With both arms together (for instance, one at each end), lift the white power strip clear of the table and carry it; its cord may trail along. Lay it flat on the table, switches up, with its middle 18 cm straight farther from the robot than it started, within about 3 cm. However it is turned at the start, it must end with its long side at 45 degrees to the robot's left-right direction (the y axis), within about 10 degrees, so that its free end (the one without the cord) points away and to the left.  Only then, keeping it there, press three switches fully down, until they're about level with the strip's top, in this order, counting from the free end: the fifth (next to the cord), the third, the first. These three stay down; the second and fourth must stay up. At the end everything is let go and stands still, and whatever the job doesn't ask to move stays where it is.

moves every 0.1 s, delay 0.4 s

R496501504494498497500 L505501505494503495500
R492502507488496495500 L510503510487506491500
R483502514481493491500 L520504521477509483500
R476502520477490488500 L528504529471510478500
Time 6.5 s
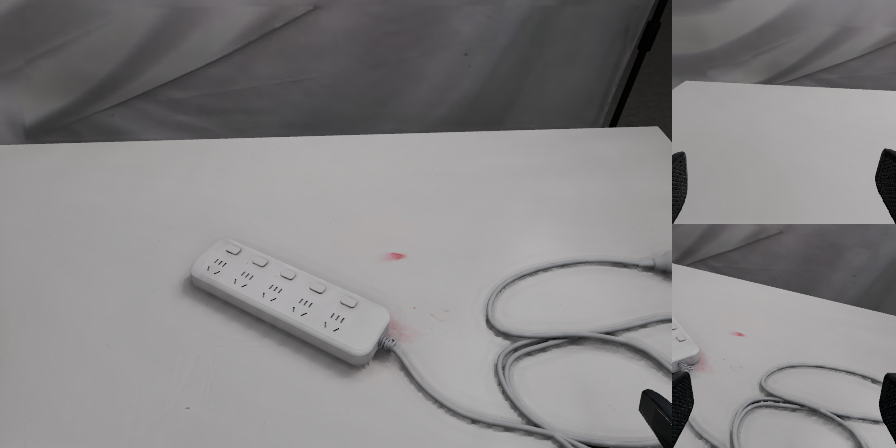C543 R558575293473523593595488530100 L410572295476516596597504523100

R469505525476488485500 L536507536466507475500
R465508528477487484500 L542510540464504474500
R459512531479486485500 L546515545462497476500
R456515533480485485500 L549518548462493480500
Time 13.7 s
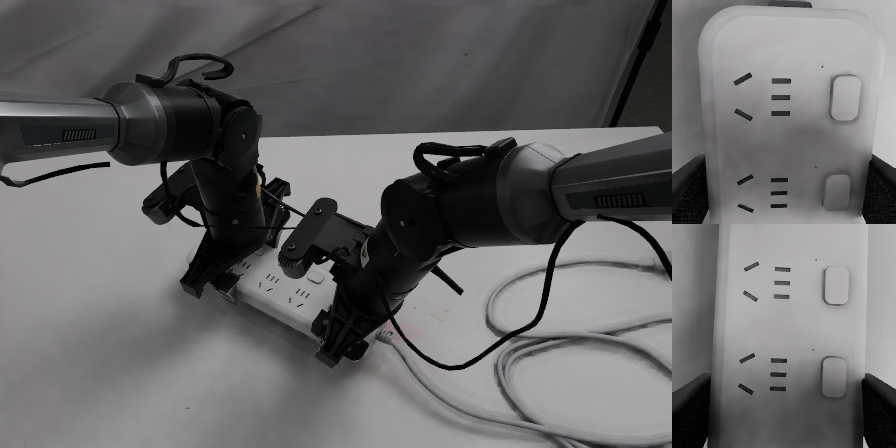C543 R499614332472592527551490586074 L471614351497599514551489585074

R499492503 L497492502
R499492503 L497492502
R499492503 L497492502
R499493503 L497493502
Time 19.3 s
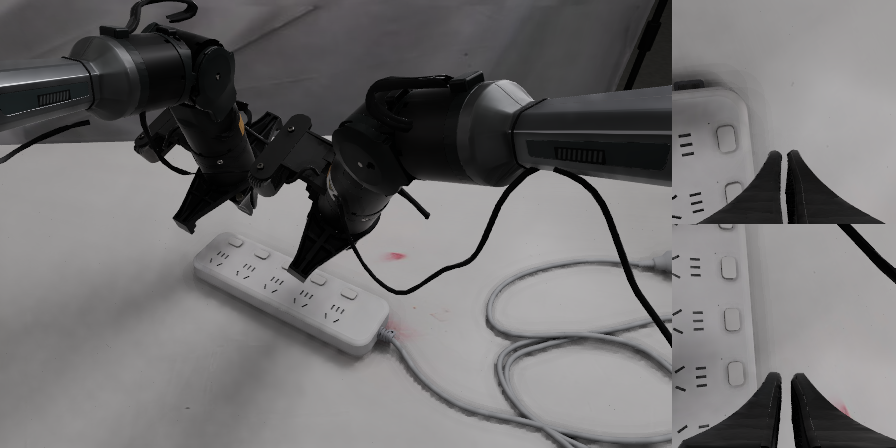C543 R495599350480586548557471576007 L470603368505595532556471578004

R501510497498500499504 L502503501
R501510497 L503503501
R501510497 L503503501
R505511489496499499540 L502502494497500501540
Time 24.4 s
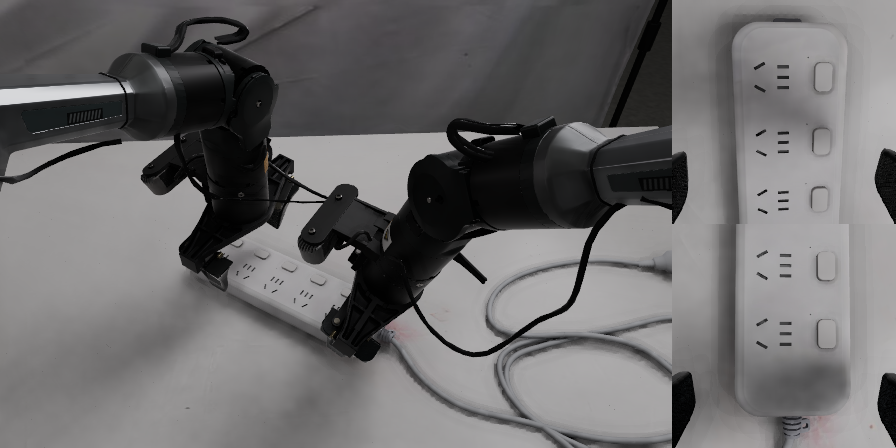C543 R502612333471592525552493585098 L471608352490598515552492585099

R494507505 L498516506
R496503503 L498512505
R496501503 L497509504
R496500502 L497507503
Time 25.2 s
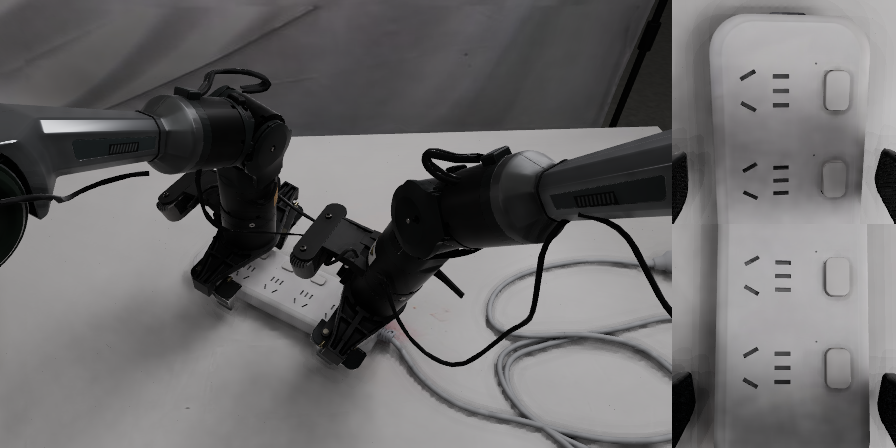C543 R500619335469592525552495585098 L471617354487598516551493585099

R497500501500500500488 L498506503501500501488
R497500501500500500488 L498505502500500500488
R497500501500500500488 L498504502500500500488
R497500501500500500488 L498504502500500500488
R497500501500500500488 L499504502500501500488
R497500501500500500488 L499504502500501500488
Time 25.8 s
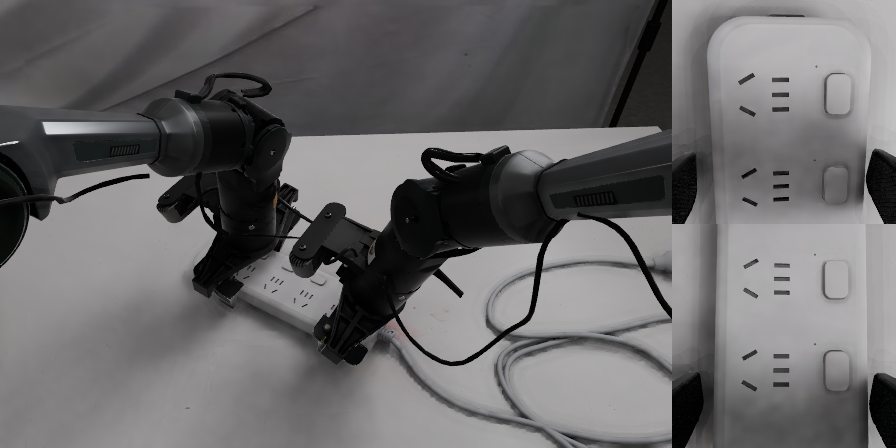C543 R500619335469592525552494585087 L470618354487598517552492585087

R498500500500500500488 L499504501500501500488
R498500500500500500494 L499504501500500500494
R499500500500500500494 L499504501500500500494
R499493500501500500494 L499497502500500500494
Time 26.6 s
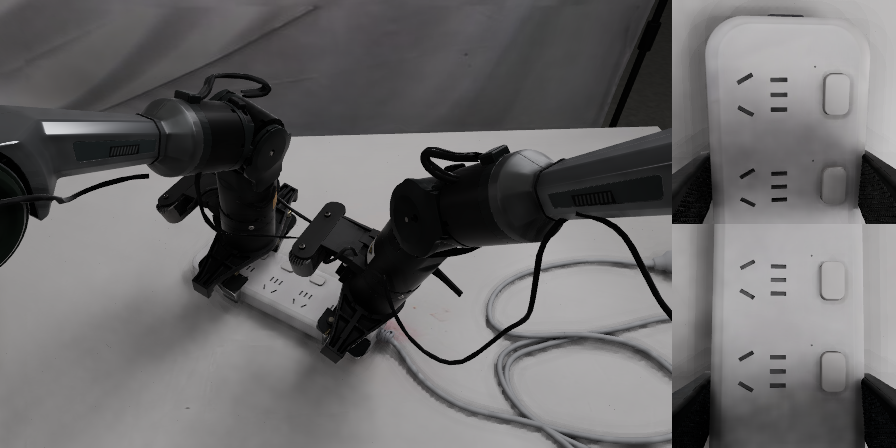C543 R499619336469592525552494585073 L470618354487598517552492585073

R499482502504500499500 L499485504503500498500
R499488502 L499491504
R498491502 L500494503
R499491502 L500494503
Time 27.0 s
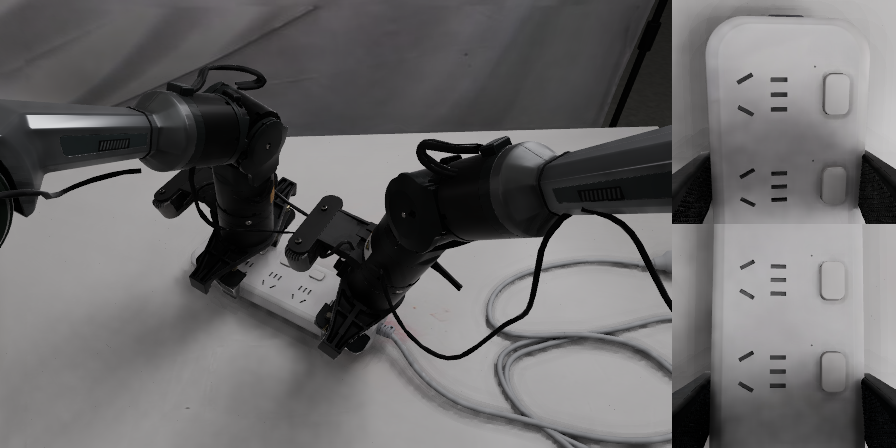C543 R499616335472592526553492585073 L470615354488597519552490585073

R499490502 L500493503
R499491502 L500493503
R498491502 L500494503
R498490502 L500493503
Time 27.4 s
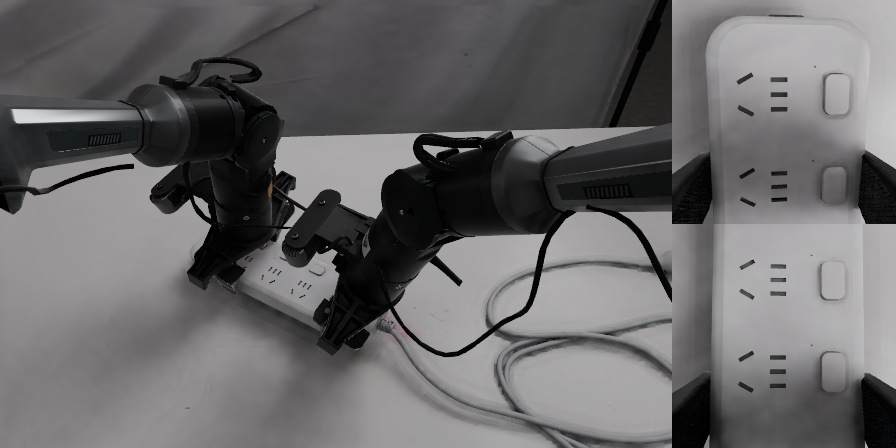C543 R499614336473592527553491584073 L470613354489597520552489585073

R499490502 L500493503
R499491502 L500493503
R499491502 L500493503
R498491502 L500494503
R498490502 L500494502
R499491502 L500494502
R499491502 L500494502
R499491502 L500494502
R498491502 L500494502
R498491502 L500494502
R499492502 L500495502
R499492502 L500495502
R499492502 L500496502
R498493502 L500496502
R498493502 L500496502
R498493502 L500496502
R498485509504501499500 L500488511504502498500
R497477516507502497500 L501480519507503496500
R497475526509504495500 L501478531509505494500
R497478533510506494500 L502481539510507493500
R497484530509505495500 L502487535508506495500
R497491532509506494500 L503494537508507494500
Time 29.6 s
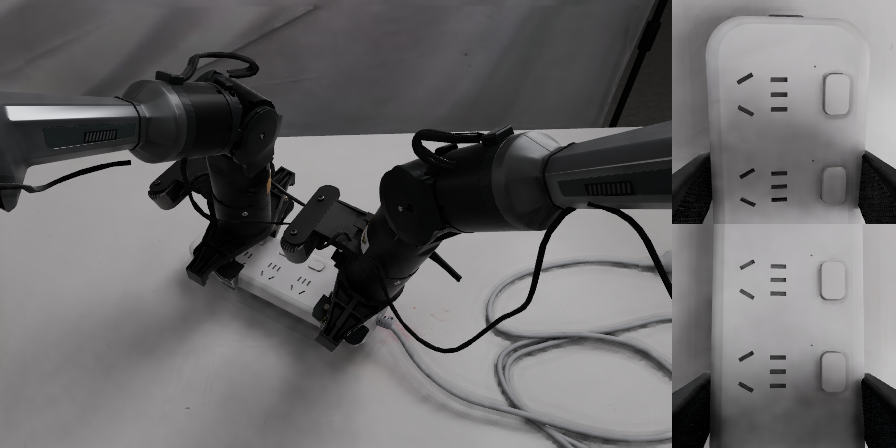C543 R499613337474592529553489584073 L470611356490597522552487584073

R497495533508506493500 L504499540508508494500
R498498530507506494500 L504502536507507494500
R498500532508506493500 L504503537507507494500
R498501534508507492500 L504504540507508493500
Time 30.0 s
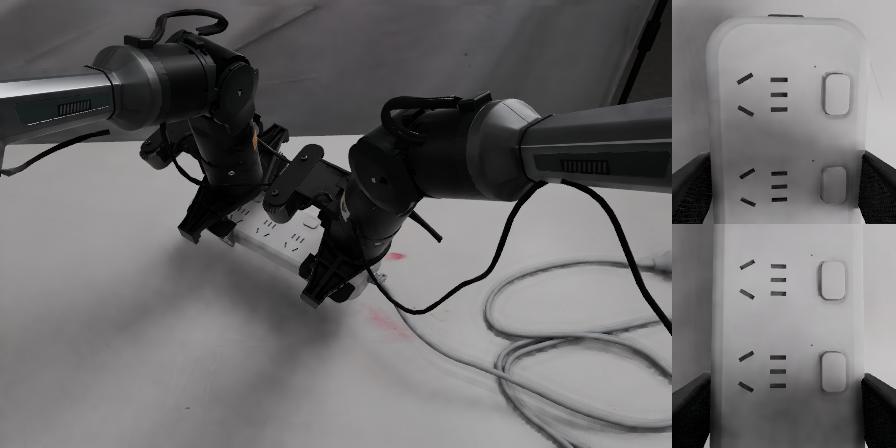C543 R498606345480590539556478580073 L470604365496595531556476580073

R498501532508506493500 L504504537507507493500
R498505532508506492500 L505508537507507493500
R498509534508506492500 L505512539507507492500
R498509531507505492500 L504513534506506493500
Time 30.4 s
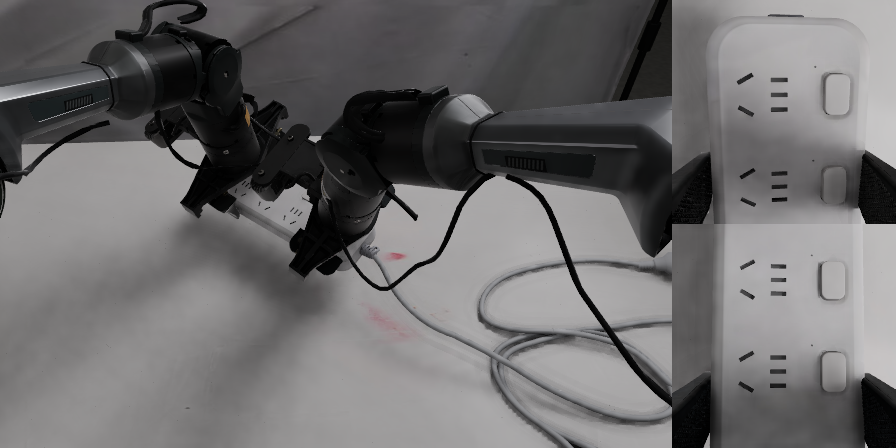C543 R496605357489587548560467573073 L470603379506592539560465572073

R499517523505504493500 L504521525504505494500
R500524517504503494500 L504528519503504496500
R501525511503501496500 L504528512502502497500
R502522506502500497500 L504525506
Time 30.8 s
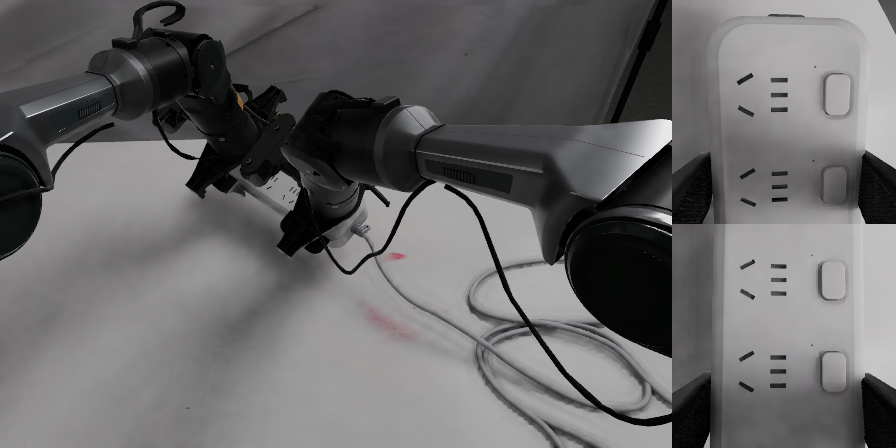C543 R495607368499583556563457565073 L470605392516588545562456565073

R502514503502499498500 L502517503501500499514
R501508502501498498500 L502510502501500499514
R501505502497499503500 L501503499501500499509
R501504503494499507500 L501498497
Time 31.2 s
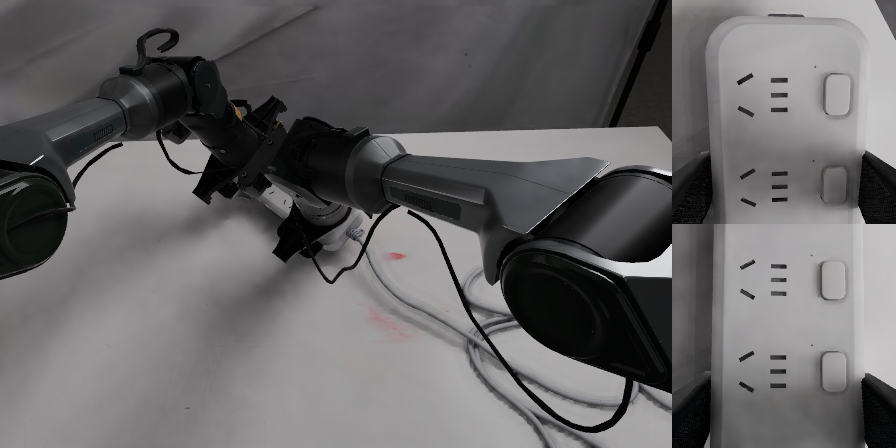C543 R494614372505581558564453561073 L470612397521586547563451561073

R502506504489499512500 L498486491
R502507504487499514500 L495474486
R502506503489499512500 L495478489
R501507502489499513500 L499485494501500500494
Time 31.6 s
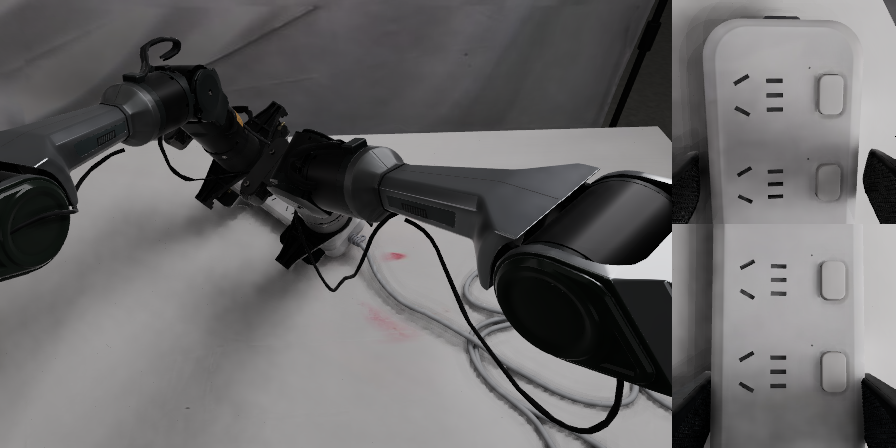C543 R495616372506581558563452561073 L471614397522585547562451561086

R501508502487499514500 L501494498501501501494
R501508503486500515500 L502500497500501501488
R501508502487500514500 L501501498500502501488
R500506501491500509519 L501500498501502501488
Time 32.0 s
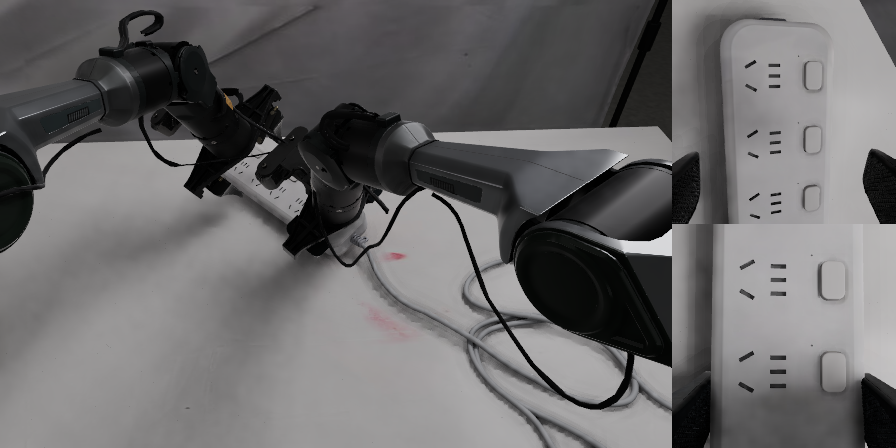C543 R495617373493588547568470567073 L470605394522585548562449560085

R500505500496500505519 L502501498501502502488
R502496496498499502512 L502502498501502502488
R506489491 L502503499501502502488
R509476487 L506505497502504503488
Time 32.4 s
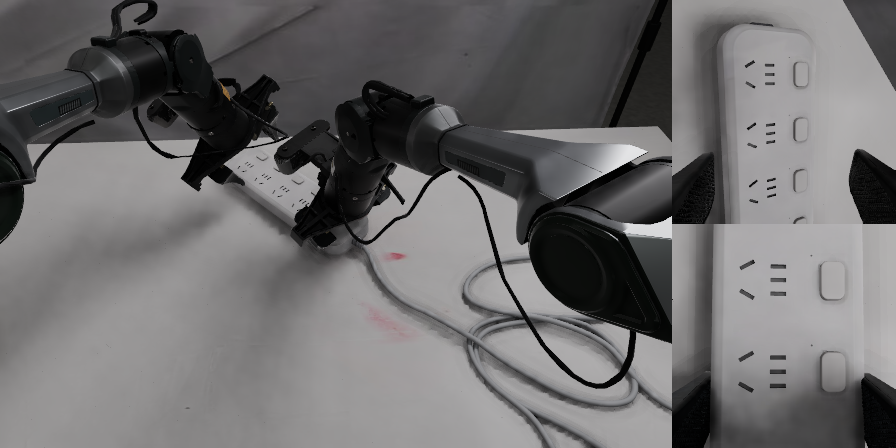C543 R496619374481592535571488569073 L470602393522584549562449560071

R512466485 L508505496504506504488
R514462483 L511505496505507505488
R513473485 L510505498505506504488
R519480482497500499500 L514505496506506505488
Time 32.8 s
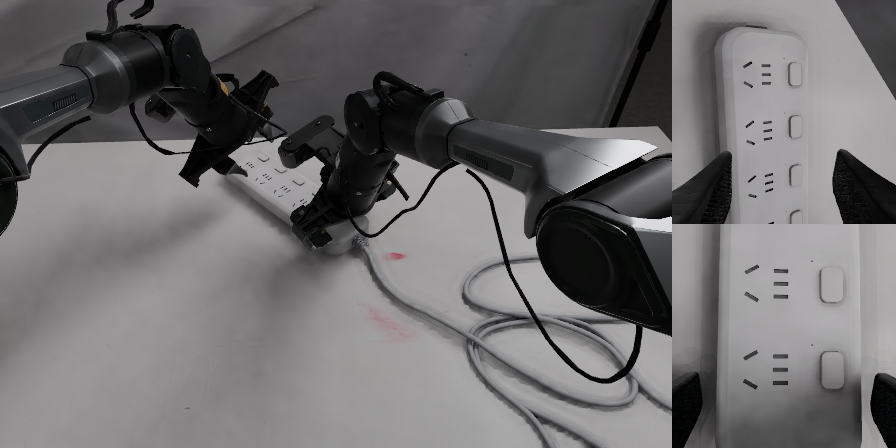C543 R495618374477592533572493569091 L470600393523584550562448559053

R527485478496500499500 L518505494507508505488
R532485475496500499500 L522505492508509506488
R535485475 L526506490509510506488
R536487476 L528506489509510507488
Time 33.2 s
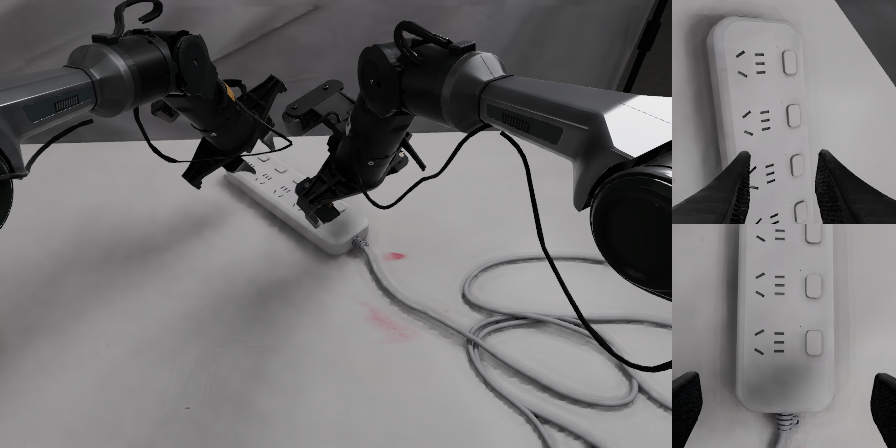C543 R498603370476591535572492569091 L472600392522583551567449553032

R537490476 L530506489510510507491
R537492477 L530506489510510506493
R538493476 L530506488510510506495
R535495478 L528506489509510505500
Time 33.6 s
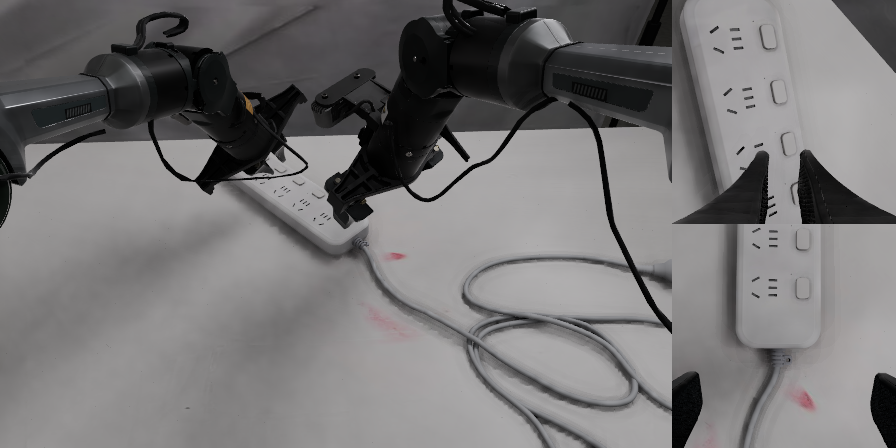C543 R508597362477592532572493569091 L478601389522581555575450544014

R525497484 L521505492507507504500
R521499487 L519505493506507503500
R519500487 L517506493506506503500
R518501487 L518507493506507503500
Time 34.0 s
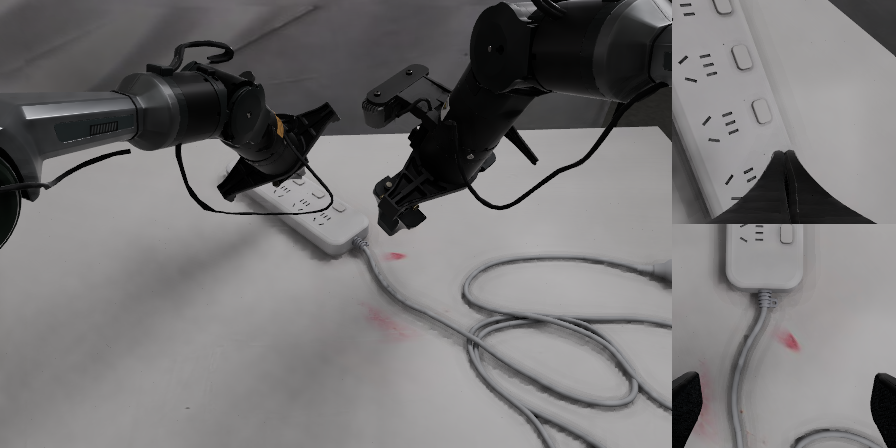C543 R520593355477592532572494569091 L486602385522577560582452531000

R516501489 L517507493505506503500
R513501491 L515506494504505502500
R510502493 L512506495503504501500
R508502494 L510507496503504501500
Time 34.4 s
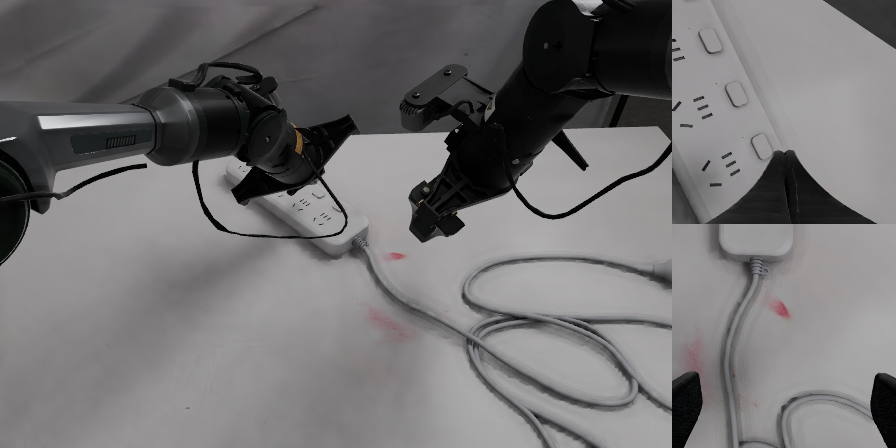C543 R527591350477592532572494570091 L491602383523574563586454522000

R508502494 L510509495503505502500
R509502494 L511509495503506502500
R509502493 L512510494504506502500
R508503494 L511509495503506502500
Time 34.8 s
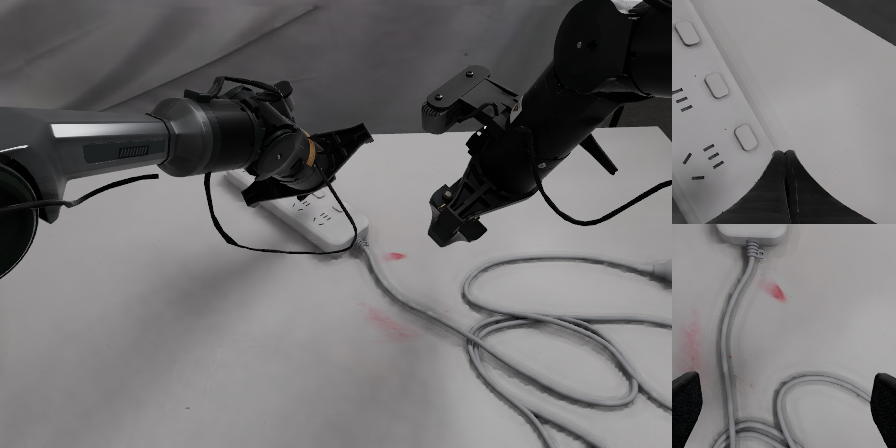C543 R531590348477592532571494570091 L494602382523572565588456518000

R505503495 L509509495502504501500
R503503497 L507508496501503501500
R502504498 L506509496
R502504498 L506508496
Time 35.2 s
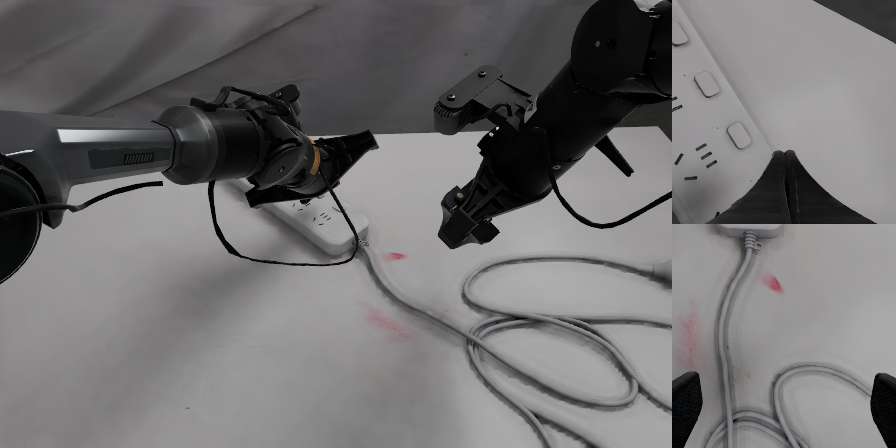C543 R533590347477592532571494570091 L495603381524570567590457512000

R501504498 L506509496
R501504497 L506509496
R501504497 L506509496
R501504497 L506509496
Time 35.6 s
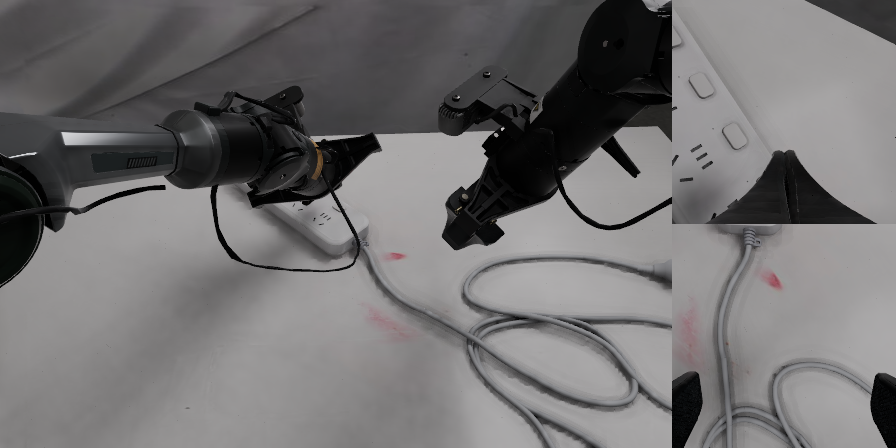C543 R534590346477592532571494570091 L496603381524569568590458511000

R501504498 L506509496
R501504498 L506509496
R501503498 L506509496
R501502499 L506509496
R501503499 L506509496
R501502499 L506509496
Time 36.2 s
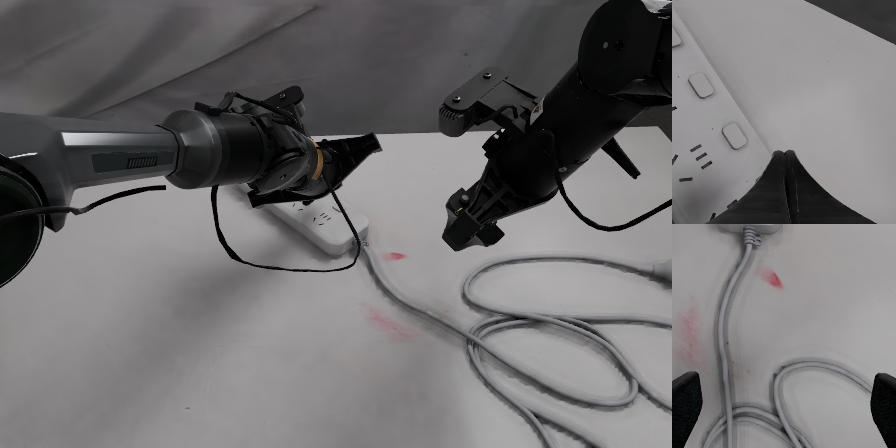C543 R534590346476592532571494570091 L496603381524569568590458511000

R501502499 L506509496
R501502499 L505509496
R501502499 L506509496
R502502499 L505508497
R501502499 L504508497
R501502499 L503507498
R500502498 L503508498
R500502498 L503508498
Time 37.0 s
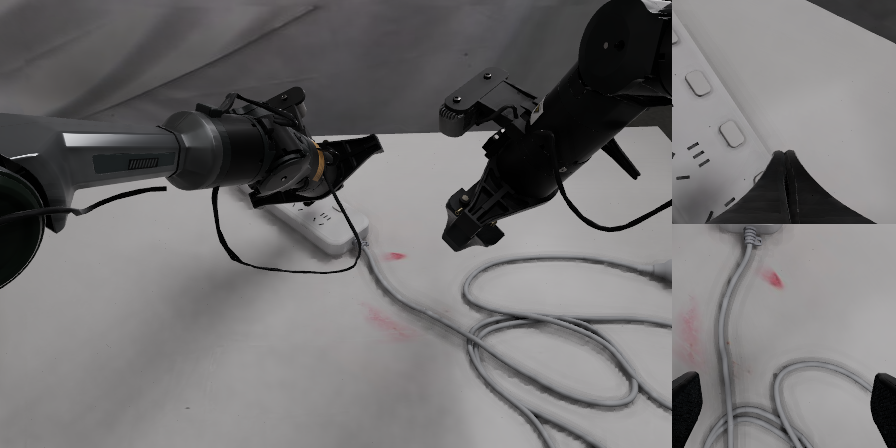C543 R534590346476592532572494570091 L496603381524569568590458510000

R500502499 L503508498
L504508497
L503508498
L506522498
L509535499
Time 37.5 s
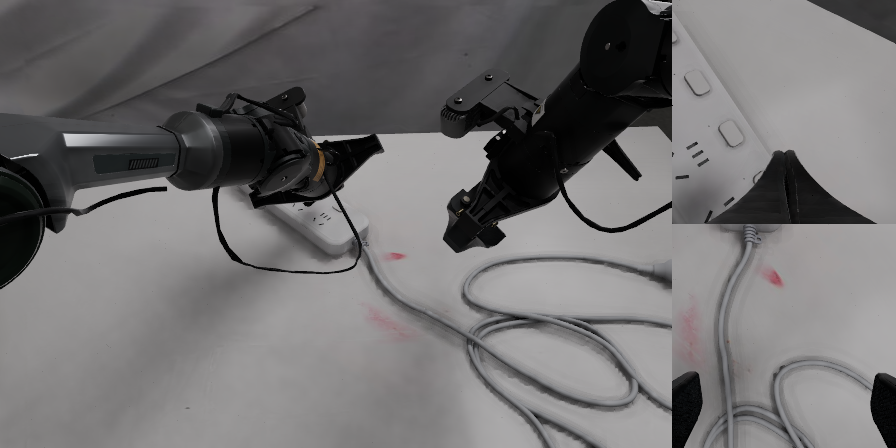C543 R534590346476592532572494570091 L497603381525569568590458510000

L508541497
L505542494
L503533492
L502525492
L503520493
L502520493498502500500
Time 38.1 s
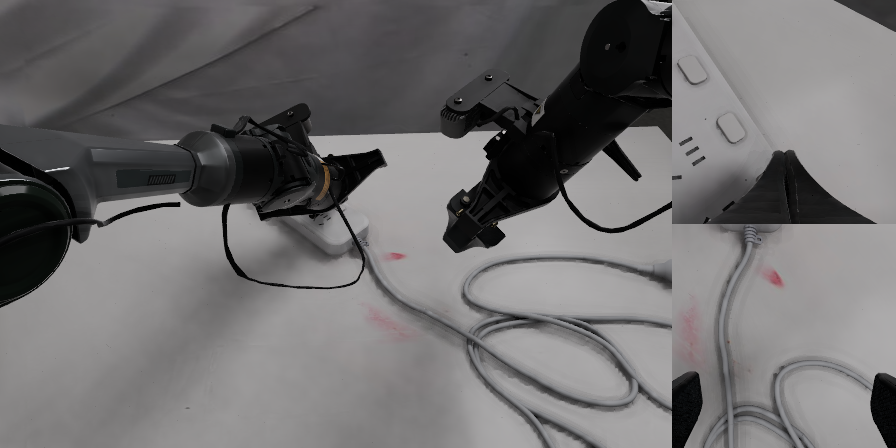C543 R534590346476592532572495570091 L498610381524568569590458510000

L503506496497502501500
L505492499497502501500
L500484503497502502500
L493476508
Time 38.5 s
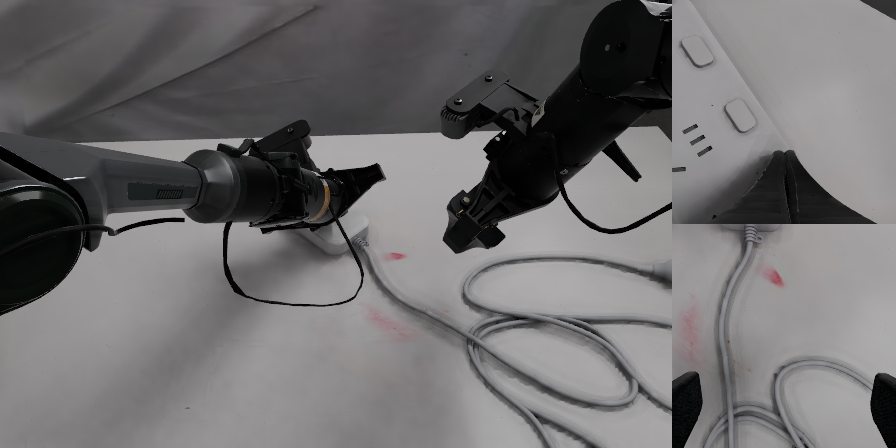C543 R534591346476592532572495570091 L498613381525567570590457509000

L483479518
L474486527
L471494529
L469506529
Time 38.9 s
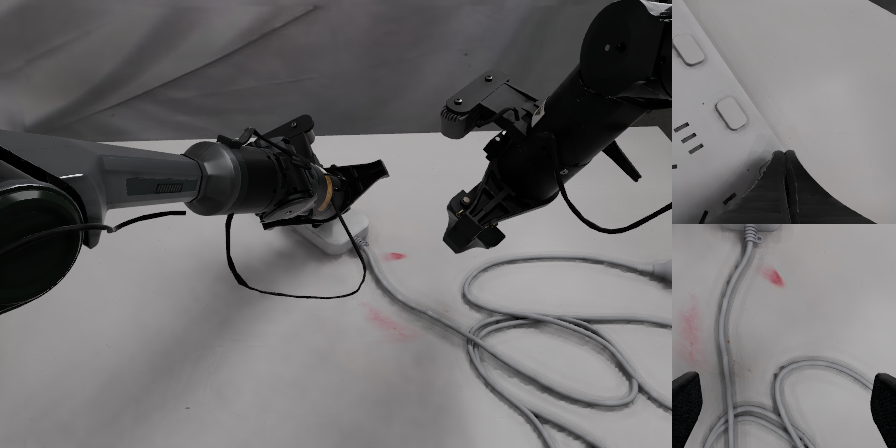C543 R534591346476592532572495570091 L499611380526569568590458509000

L470518528
L478521520
L485526513
L491528508
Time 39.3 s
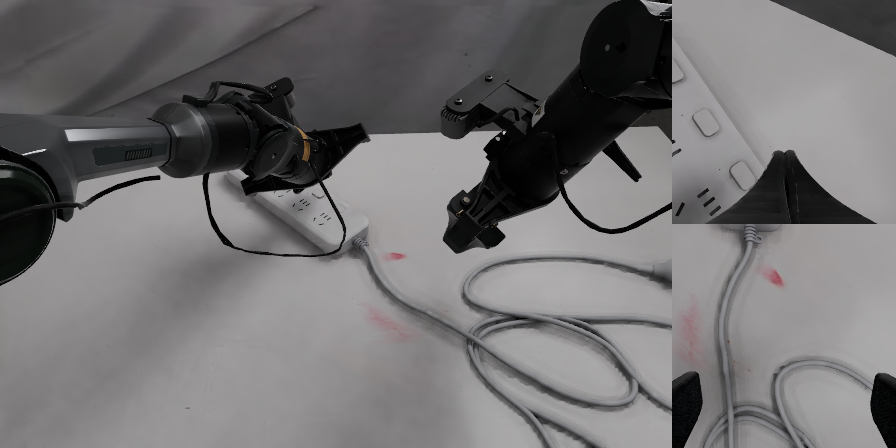C543 R534591346476592532572495570091 L492603388527568568590457508000

L495530504
L497530501
L498525499
L497523497
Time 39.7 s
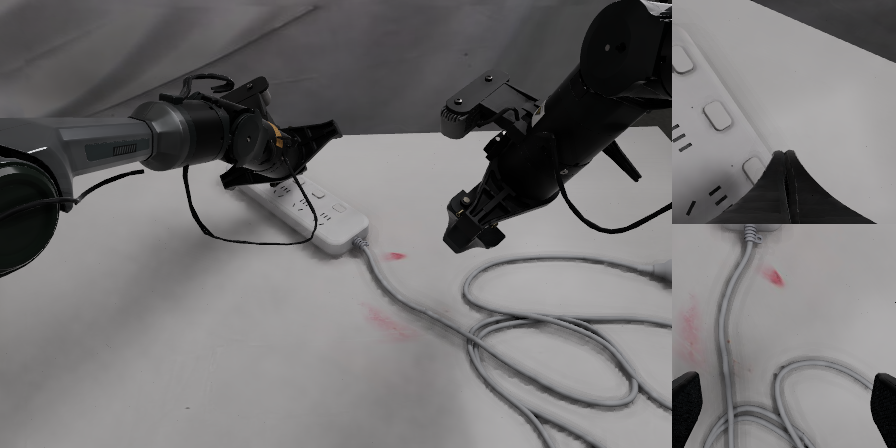C543 R534591346476592532572495570091 L485607395526569567590457509000

L496521497
L496522496
L497508498
L498495501497500501500
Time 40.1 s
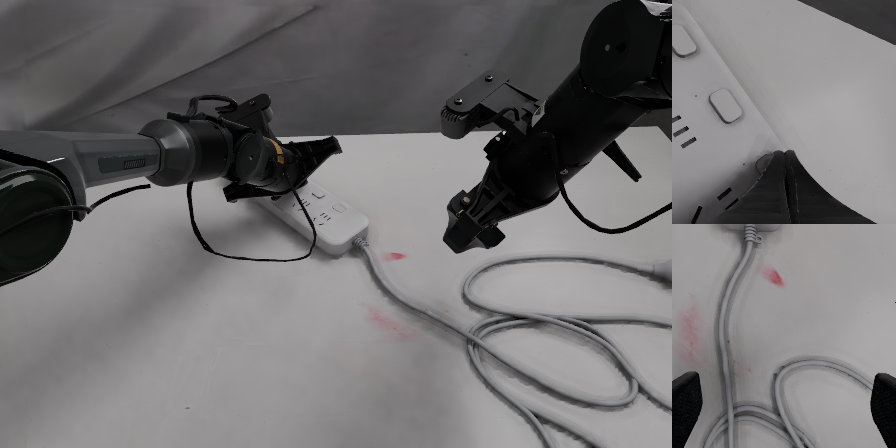C543 R534591346476592532572495570091 L485613395527569568590457508000

L494487505496500501500
L490478510
L480480520
L472486528
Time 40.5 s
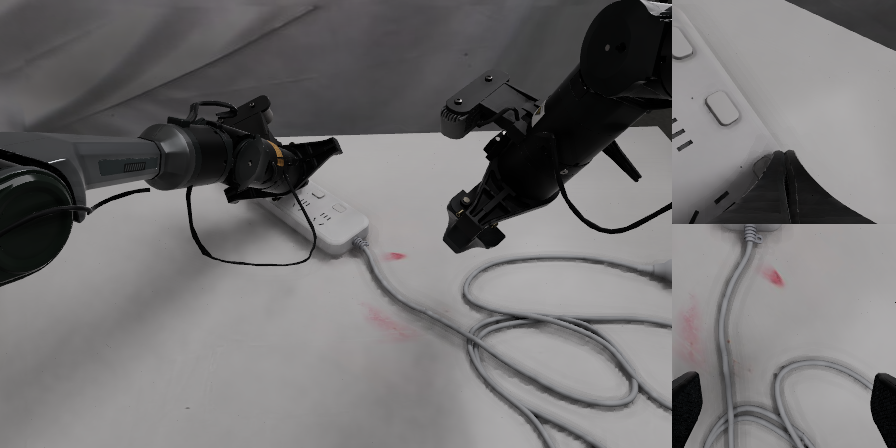C543 R534591346476592532572495570091 L485613395528568568590456507000

L473494527
L471511526
L472523526
L480523518
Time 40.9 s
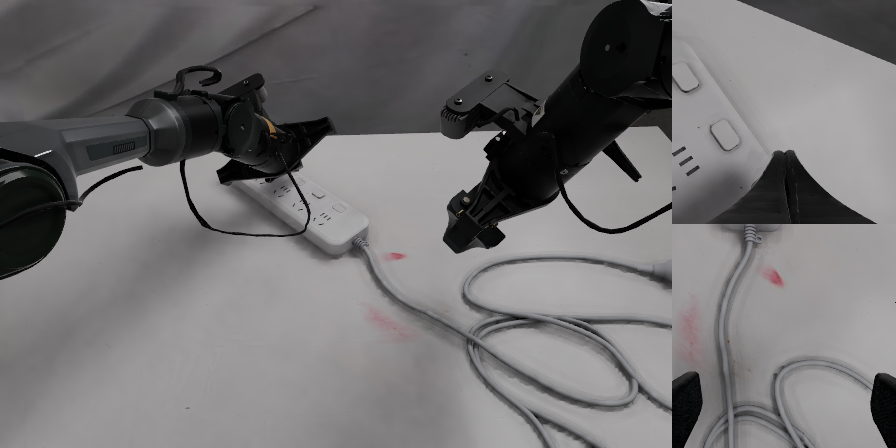C543 R534591346476592532572495570091 L483606399528569567590457508000

L486526511
L491527507
L495529503
L496531500
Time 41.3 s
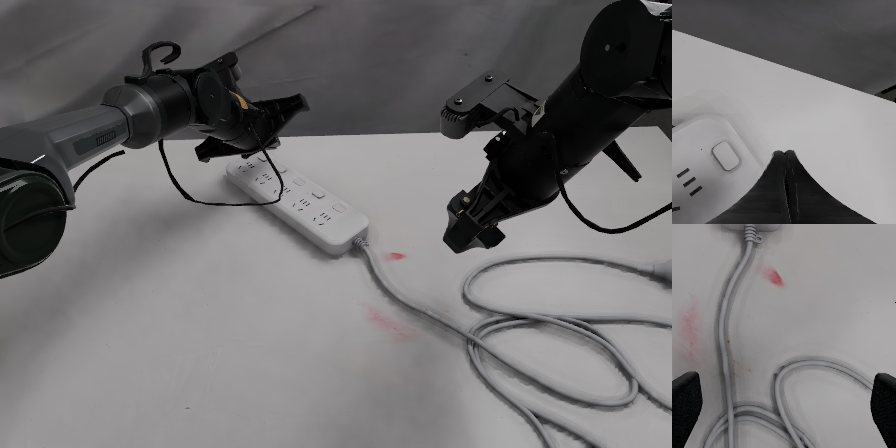C543 R534591346476592532572495570091 L474605408528569567590456508000

L497526498
L497523498
L496523496
L496524494
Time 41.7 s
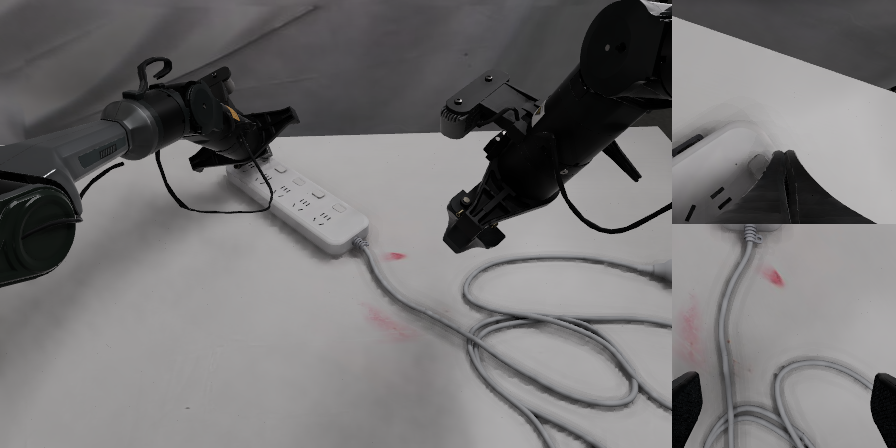C543 R534591346476592532572495570091 L471612410528570566590457508000

L497511497497500502500
L499497500496500502500
L499484495496500501500
L498471492
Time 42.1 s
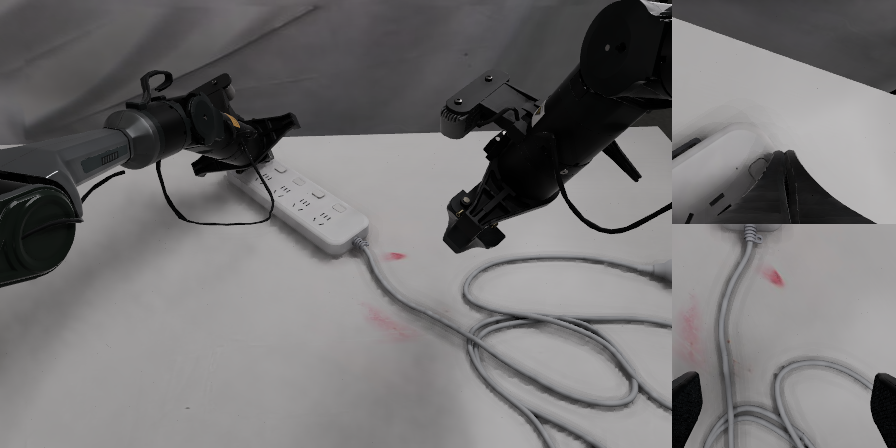C543 R534591346476592532572495570091 L471613411529567569589455506000

L497463477499499500540
L497457464500499500540
L497465459500499500540
L501474460502500500540
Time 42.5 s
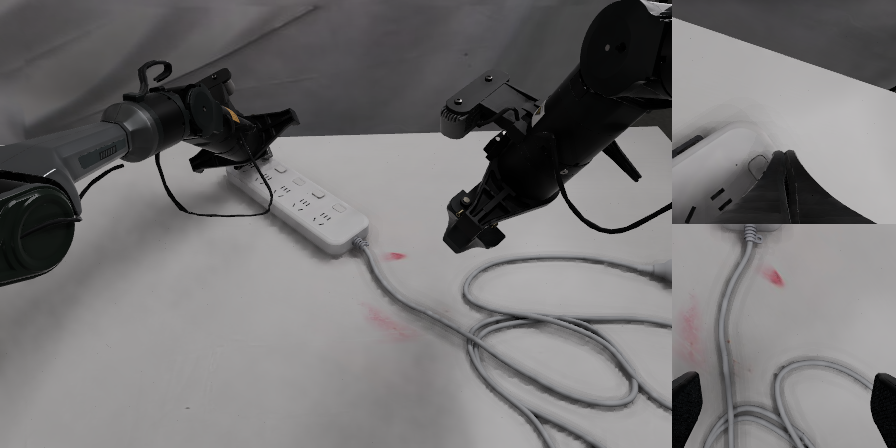C543 R534591346476592532572495570091 L471611410528569567590457507000

L502482462502500500540
L502486462501500500538
L501488464501500500521
L500489468502500500508
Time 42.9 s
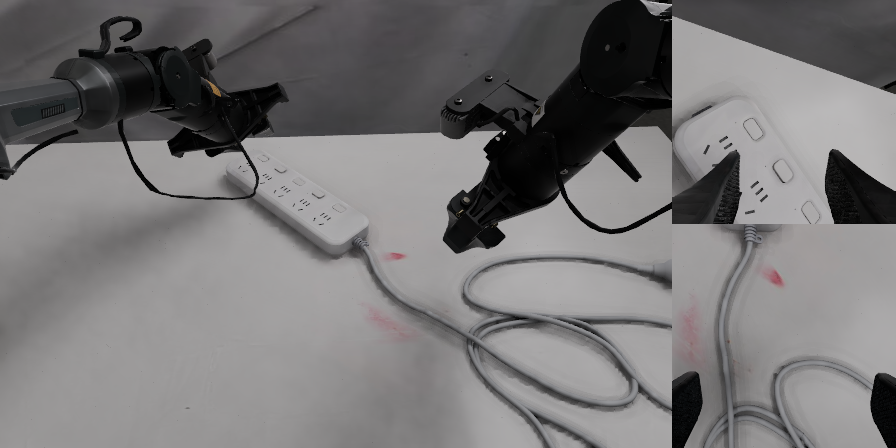C543 R534591346476592532572495570091 L469596399527570566590457509053

L501491473
L501494478
L501496482
L501498488
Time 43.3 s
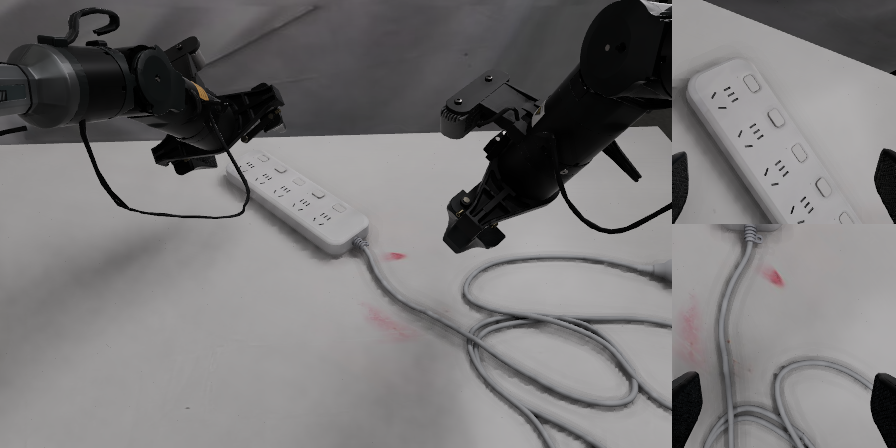C543 R534591346476592532572495570091 L469592387527571565590457509099

L501498490
L502499491
L502499491
L502499492
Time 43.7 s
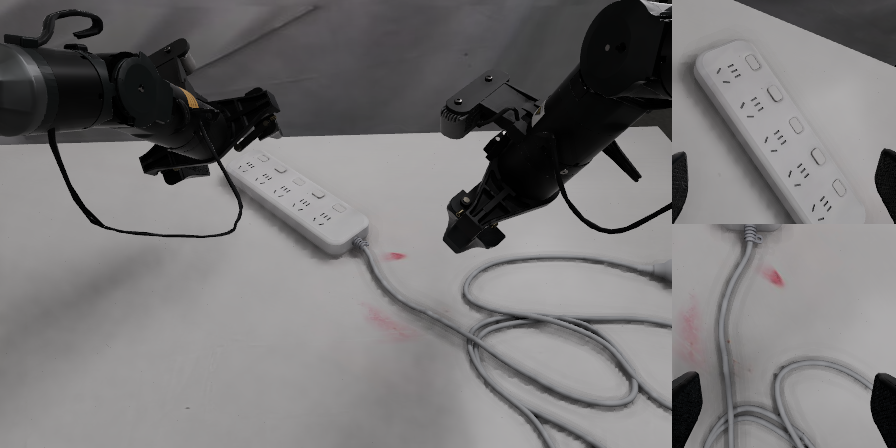C543 R534591346476592532572495570091 L469588378527570566590457509099

L501499492
L501499492
L501500495
L502501498
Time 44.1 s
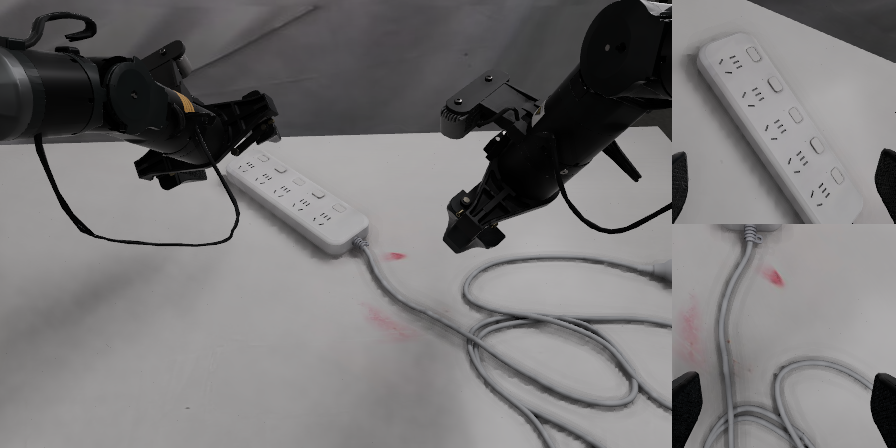C543 R534591346476592532572495570091 L469587375527570566590457509099

L502502500
L502502500
L502502500
L502502500
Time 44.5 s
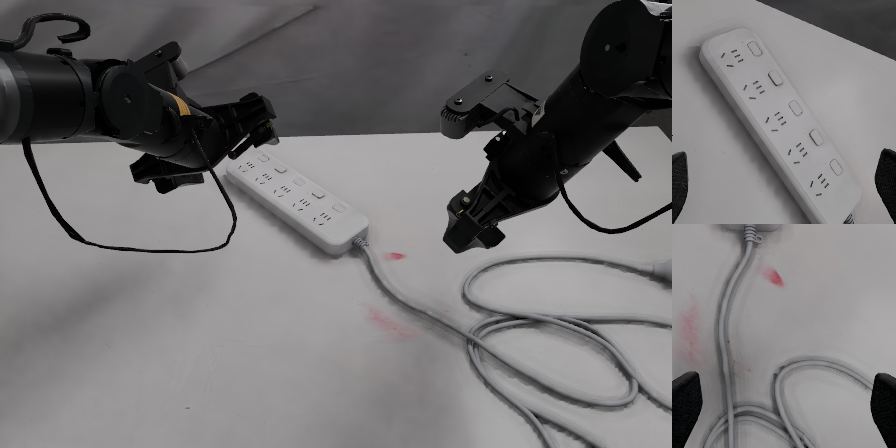C543 R534591346476592532572495570091 L469587373527570566590457509099

L502502500
L502502500
L502502500
L502502500
L502501500
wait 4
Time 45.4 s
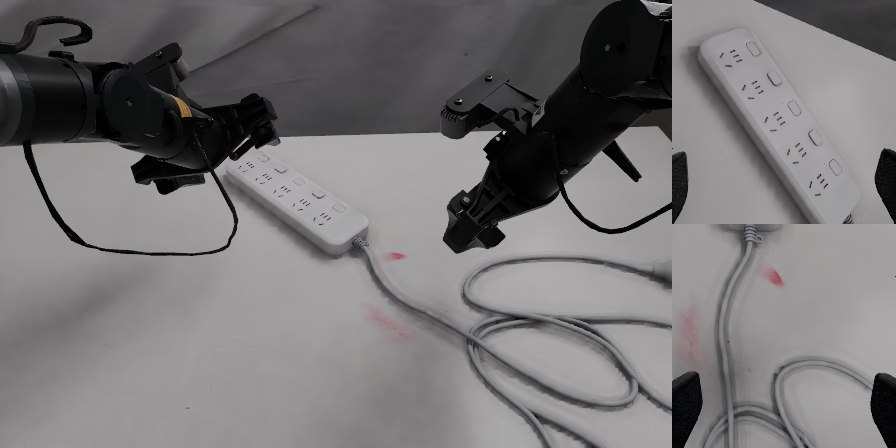C543 R534591346476592532572495570091 L469587373527569567590457509099

hold
hold
hold
hold
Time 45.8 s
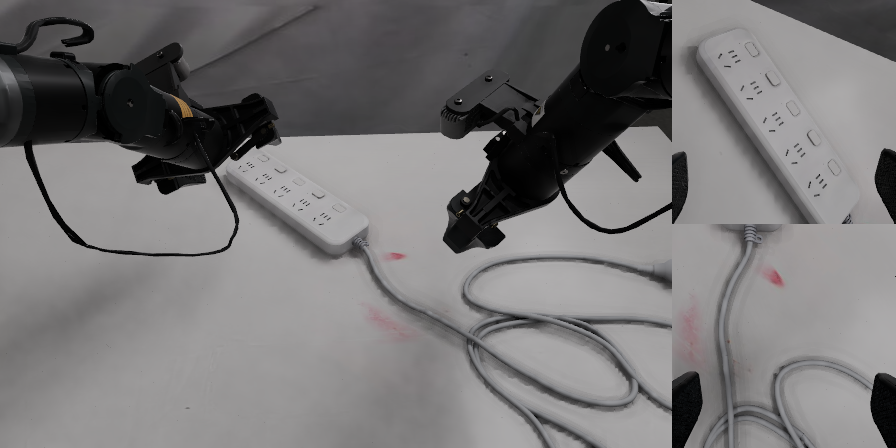C543 R534591346476592532572495570091 L469587373527569567590457508099

hold
hold
hold
hold
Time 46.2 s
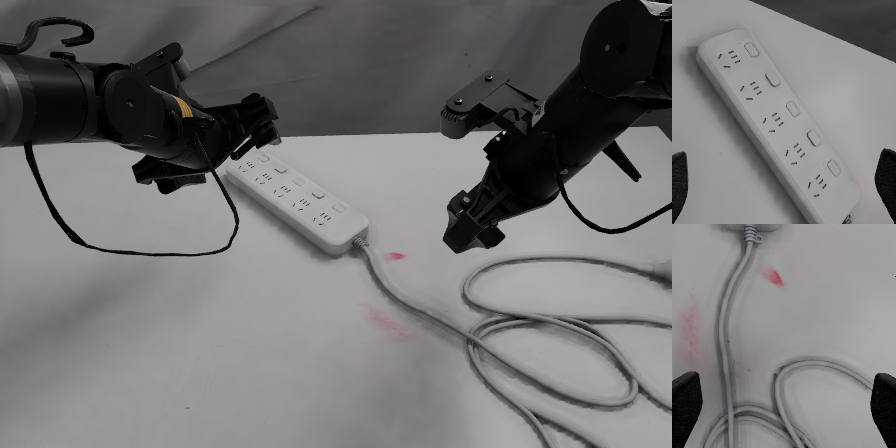C543 R534591346476592532572495570091 L469587373527569567590457508099

hold
hold
hold
hold
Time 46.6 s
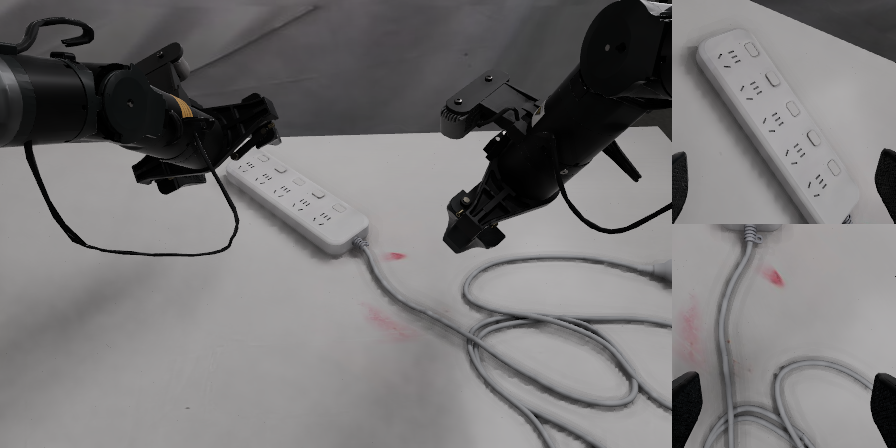C543 R534591346476592532572495570091 L469587373527569567590457508099

done
